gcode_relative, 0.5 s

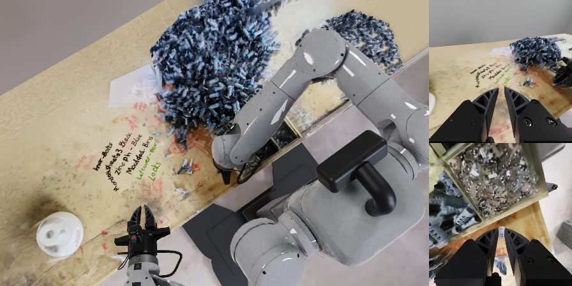R 259 142 31, 7 12 -99, -88 48 0, 10. L 260 405 144, 76 -33 -56, -38 -93 4, 21. Camera 111 250 1176, 18 -12 -98, -57 -82 -1

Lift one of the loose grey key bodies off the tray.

T1 G91 G1 X0.2 Y0.3 Z6.3 A0.0 B0.0 C0.0 S0.0
T2 G91 G1 X0.0 Y0.0 Z0.0 A0.0 B0.0 C0.0 S21.5
